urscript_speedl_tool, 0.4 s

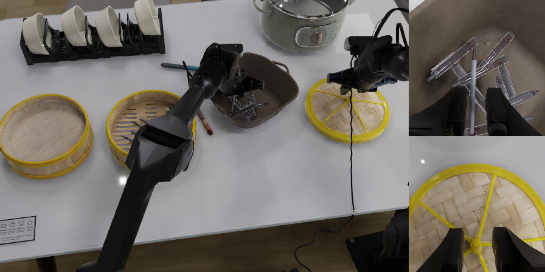R 376 892 812, -2 90 44, 100 1 4, 24. L 81 909 816, 20 88 42, 98 -14 -17, 16. Camera 966, 1 80 60, 100 -1 0

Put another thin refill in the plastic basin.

speedl(in_tool([0.000, 0.000, 0.000, 0.00, 0.00, 0.00]), a=5) # right
rq_move(187) # right
speedl(in_tool([0.023, -0.005, -0.080, -0.02, 0.03, -0.23]), a=5) # left
rq_move(207) # left
